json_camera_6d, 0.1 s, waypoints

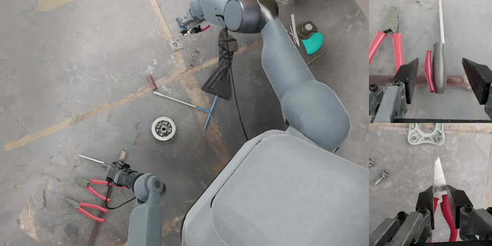R 26 -432 1355, -13 1 99, -48 -88 -5, 17. L -311 197 1221, -64 -9 77, 31 -94 15, 52. Camera 1332, 0 -17 -98
{"right": {"position": [0.026, -0.432, 1.355], "rotation": [-0.870, 0.478, -0.117, -0.476, -0.878, -0.048], "gripper": 0.017}, "left": {"position": [-0.311, 0.197, 1.221], "rotation": [-0.706, -0.336, -0.624, 0.311, -0.938, 0.154], "gripper": 0.052}}

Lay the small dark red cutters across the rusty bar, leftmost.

{"right": {"position": [0.027, -0.434, 1.351], "rotation": [-0.871, 0.477, -0.118, -0.475, -0.879, -0.048], "gripper": 0.000}, "left": {"position": [-0.310, 0.201, 1.222], "rotation": [-0.708, -0.347, -0.615, 0.311, -0.935, 0.169], "gripper": 0.053}}
